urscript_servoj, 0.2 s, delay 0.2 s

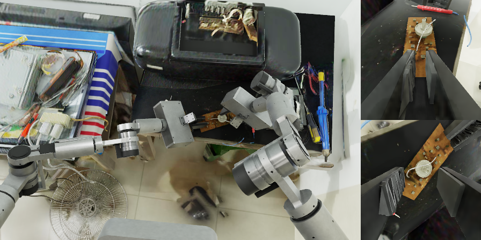R joints -118 -108 64 -75 72 -43 5, 508 -157 60, 11 33 -94, 42 84 34, 43. L joints -4 72 -13 -64 -44 23 -14, 488 -64 28, 31 -73 -61, -92 -39 0, 13. Camera 131 -26 1155, 30 3 -95, 9 -100 0
servoj([-2.0524, -1.8839, 1.1243, -1.3103, 1.2611, -0.7438, 0.0836]) # right
rq_move(102) # right
servoj([-0.0634, 1.2595, -0.2349, -1.1226, -0.7737, 0.4067, -0.2416]) # left
rq_move(209) # left

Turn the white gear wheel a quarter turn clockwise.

servoj([-2.1109, -1.9460, 1.0939, -1.1215, 0.9697, -0.8446, 0.3000]) # right
rq_move(122) # right
servoj([-0.0621, 1.2659, -0.2276, -1.1041, -0.7806, 0.3922, -0.2347]) # left
rq_move(212) # left
